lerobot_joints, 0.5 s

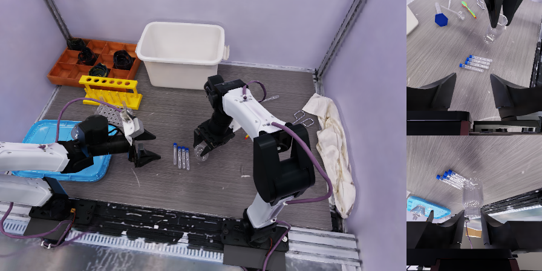R joints 26 92 71 -67 -12 71, 219 -112 126, -5 22 -97, -70 -70 -12, 32. L joints -40 70 17 34 24 8, 216 42 108, 41 -86 -29, -90 -43 0, 71. Camera -171 -168 828, 53 7 -85, 13 -99 0
{"right_j1.pos": 26.3, "right_j2.pos": 92.4, "right_j3.pos": 71.4, "right_j4.pos": -66.6, "right_j5.pos": -12.5, "right_j6.pos": 71.4, "right_grip.pos": 38, "left_j1.pos": -39.9, "left_j2.pos": 70.4, "left_j3.pos": 17.2, "left_j4.pos": 34.5, "left_j5.pos": 23.7, "left_j6.pos": 7.9, "left_grip.pos": 83}

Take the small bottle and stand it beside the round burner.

{"right_j1.pos": 31.3, "right_j2.pos": 101.2, "right_j3.pos": 80.8, "right_j4.pos": -65.7, "right_j5.pos": -18.9, "right_j6.pos": 90.2, "right_grip.pos": 0, "left_j1.pos": -39.9, "left_j2.pos": 70.4, "left_j3.pos": 17.2, "left_j4.pos": 34.5, "left_j5.pos": 23.7, "left_j6.pos": 7.9, "left_grip.pos": 83}
